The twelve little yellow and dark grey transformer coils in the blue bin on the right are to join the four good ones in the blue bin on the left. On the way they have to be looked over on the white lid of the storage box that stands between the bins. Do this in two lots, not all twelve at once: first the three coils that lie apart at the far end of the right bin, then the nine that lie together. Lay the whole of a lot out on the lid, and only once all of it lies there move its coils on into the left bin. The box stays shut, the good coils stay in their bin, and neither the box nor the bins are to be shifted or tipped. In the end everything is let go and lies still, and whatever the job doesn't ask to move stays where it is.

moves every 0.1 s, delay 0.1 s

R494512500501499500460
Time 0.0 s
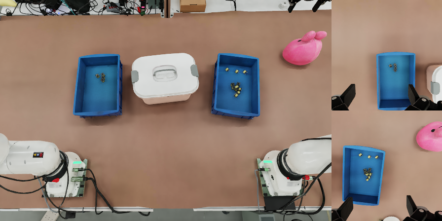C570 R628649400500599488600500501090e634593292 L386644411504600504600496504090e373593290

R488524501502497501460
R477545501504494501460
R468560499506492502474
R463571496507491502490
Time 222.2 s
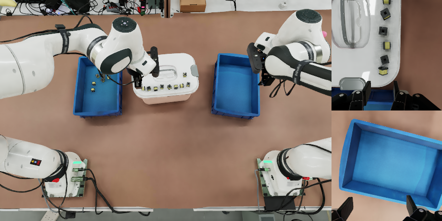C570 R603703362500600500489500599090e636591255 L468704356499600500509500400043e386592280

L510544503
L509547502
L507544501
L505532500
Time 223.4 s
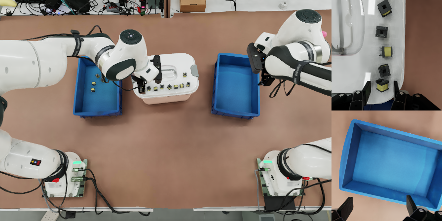C570 R602703362500600500488500599090e636591255 L470718356499600499508499400043e389595289

hold
hold
hold
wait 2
L500500501500501500460
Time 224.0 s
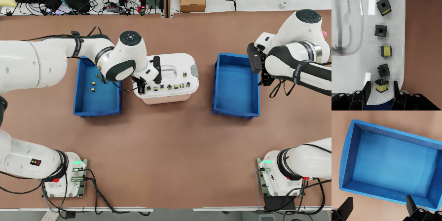C570 R602703362500600500488500599090e636591255 L470719356499600500509500400043e389595289

L501499500500501500460
L501499500500501499460
L501499500500501499476
L500500500500501500486
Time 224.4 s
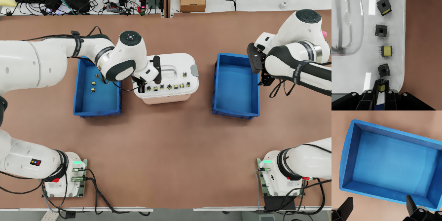C570 R602703362500600500489500599090e636591255 L470719356500600500508500400014e389595289

L500500499500501500486
L500500499500501500486
hold
hold
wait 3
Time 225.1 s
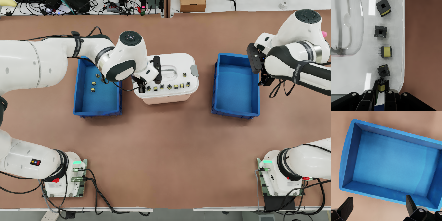C570 R602703362500600500489500599090e636591255 L470718356500600500508500400014e389595289

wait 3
L498489500
L497478500
L486463503
L475449505
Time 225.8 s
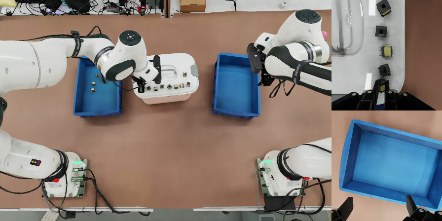C570 R602703362500600500489500599090e636591255 L469717357500600500507500400014e388594287

L453455510
L435466513
L423491513
L418513510
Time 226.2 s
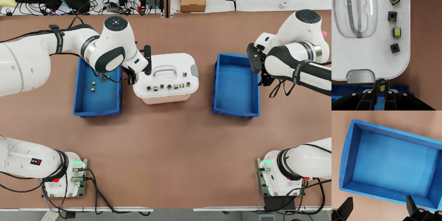C570 R602703362500600500489500599090e636591255 L458706362499600501506501400014e385592279

L421530508
L427538508
L432544508
L435546509499500498490
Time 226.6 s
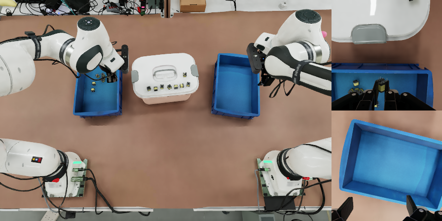C570 R602703362500600500489500599090e636591255 L433714367498600500506500400014e381591275

L439549510
L442554511
L448558512
L452561513
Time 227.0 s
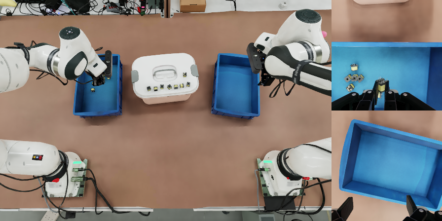C570 R602703362500600500489500599090e636591255 L414728369500600501506501400014e379591280

L463558511
L471554510
L482545507
L490537505
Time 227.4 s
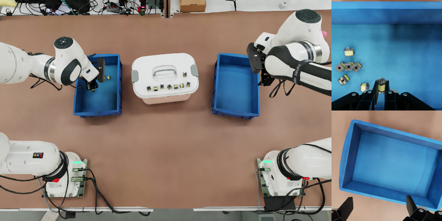C570 R602703362500600500489500599090e636591255 L402743372500600500506500400014e377594292

L496526504
L499518505
L500512506
L501509506
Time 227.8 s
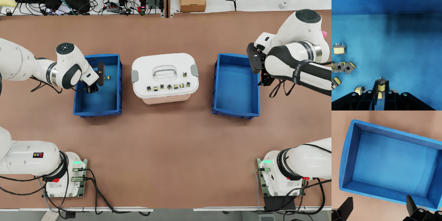C570 R602703362500600500489500599090e636591255 L400751372500600500505500400014e376597300

L501508506
L501508506
L501508506
L501507506
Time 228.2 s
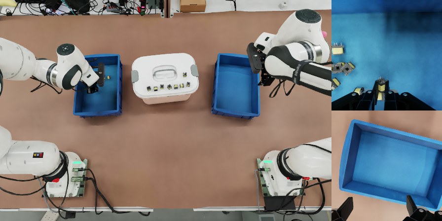C570 R602703362500600500489500599090e636591255 L399752372500600500504500400014e376597301

L501506506
L502506506
L502505506
L502505506
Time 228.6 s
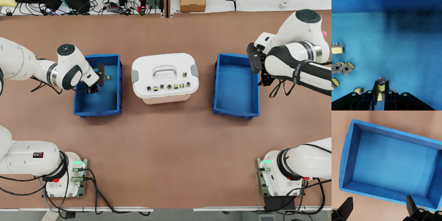C570 R602703362500600500489500599090e636591255 L399753372500600500505500400014e376598302

L501504504500499500519
L500503502500500500520
L499501501500500500520
L499499500500500500510
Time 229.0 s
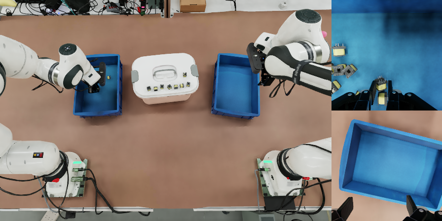C570 R602703362500600500489500599090e636591255 L400754373500600500506500400029e376599304

L499498499
L500498499
L500498499
L500498498
L500498498
L500498498
L500498498
L500498498
L500498498
L500498499
L500498499
L499498499
L499498499
L499498499
L499498499
L499498498
L499499498
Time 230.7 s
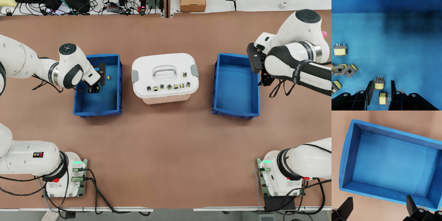C570 R602703362500600500489500599090e636591255 L400754374500600500506500400034e376599304

L499499497
L499500497
L499500498
hold
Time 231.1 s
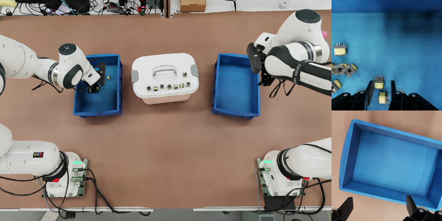C570 R602703362500600500489500599090e636591255 L400754373500600500506500400034e376598304

hold
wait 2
L503487499
L506475499
L520457496500498500511
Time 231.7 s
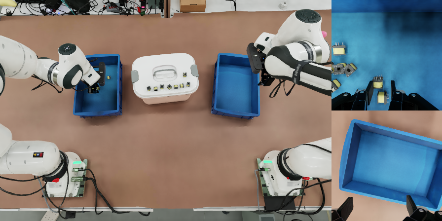C570 R602703362500600500489500599090e636591255 L400753373500600499506499400034e376598302

L532443493501496499511
L548436490501495499509
L558436487501494499500
L567441485501493499500
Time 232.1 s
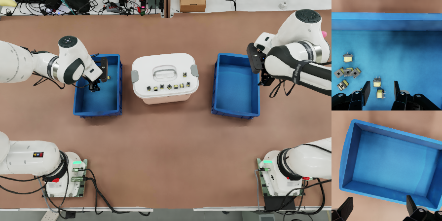C570 R602703362500600500489500599090e636591255 L408739371499600499507499400045e378594290

L573446485500492499500
L577452486500492498500
L580456488499492497500
L582459488499492497500
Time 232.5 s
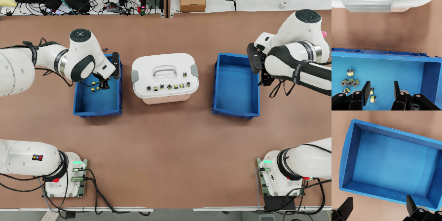C570 R602703362500600500489500599090e636591255 L426723365497600501512502401044e381591276

L584461488498492496500
L586463487498492496500
L588465487497492496500
L586471487497493496500
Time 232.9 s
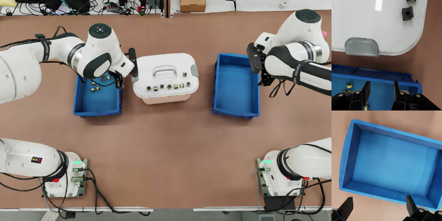C570 R602703362500600500489500599090e636591255 L447711360497600503518504402044e383591273

L584477489496493496500
L572489494496494497500
L561499499496495497500
L543506504495497498500
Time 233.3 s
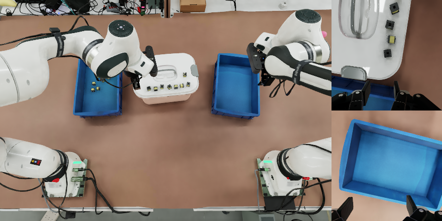C570 R602703362500600500489500599090e636591255 L466702354498600504523504403044e385592275

L530508506495498498500
L521507507496498498500
L518505507497498498500
L516503507498498498500
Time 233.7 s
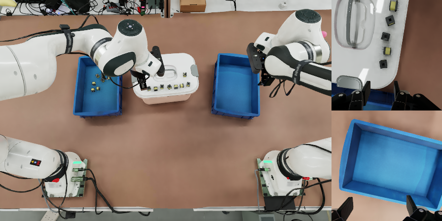C570 R602703362500600500489500599090e636591255 L471703354498600502523502403044e387592280

L516502507498498498500
L515503506498498498500
L511504504
L506505502
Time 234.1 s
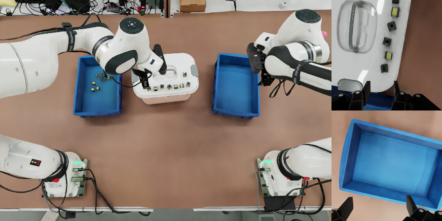C570 R602703362500600500489500599090e636591255 L474702355500600501525501403044e387593282

L502504501
hold
L498498499
L498496498
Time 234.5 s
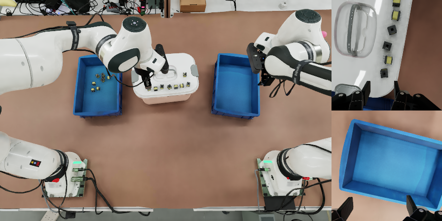C570 R602703362500600500489500599090e636591255 L476704356500600499525499403044e388594286

L497496498
L497497499
L496497499
L496497499
L496497499
L496498499
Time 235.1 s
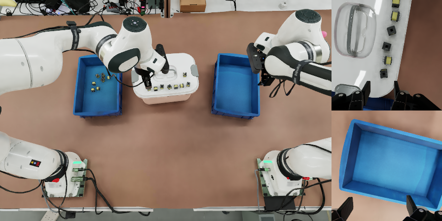C570 R602703362500600500489500599090e636591255 L476704356500600499525499403044e388594285

L497499499
L497501499
L497503499
L498503499
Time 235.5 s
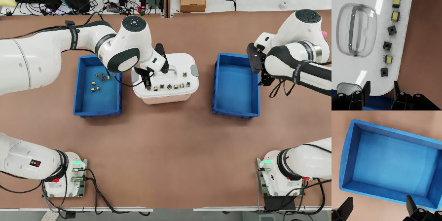C570 R602703362500600500489500599090e636591255 L476703356500600500525500403044e388593285

L498502499
L500501500
hold
hold
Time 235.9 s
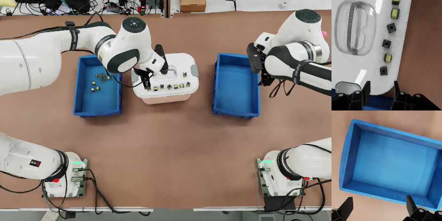C570 R602703362500600500489500599090e636591255 L475703355500600500525500403044e388593284

hold
hold
hold
hold
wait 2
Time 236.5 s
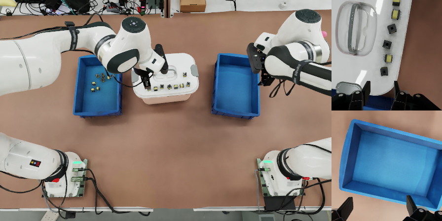C570 R602703362500600500489500599090e636591255 L475703355500600500525500403044e388593284

L504511501
L507522502500499500500
L507534502499498500500
L508543502
L509544502
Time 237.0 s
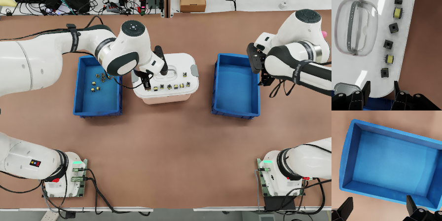C570 R602703362500600500489500599090e636591255 L475707356500600501527501404044e388594285

L510540502
L508528501
L506517500
L505509501
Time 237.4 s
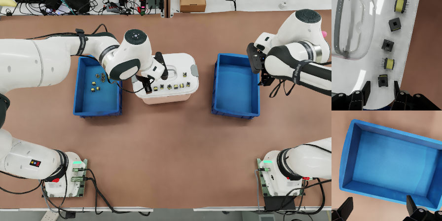C570 R602703362500600500489500599090e636591255 L475717355501600500528500404044e390595291

L505506501
L505505502
L505505502
L505505502
L505505502
L505505501
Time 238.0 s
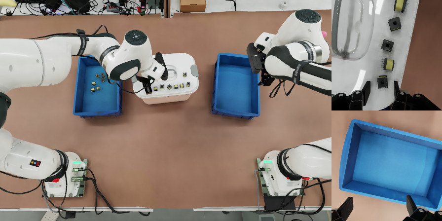C570 R602703362500600500489500599090e636591255 L475717355500600500528500404044e390596291

L505505501
L505504501
L504502502
L503499502
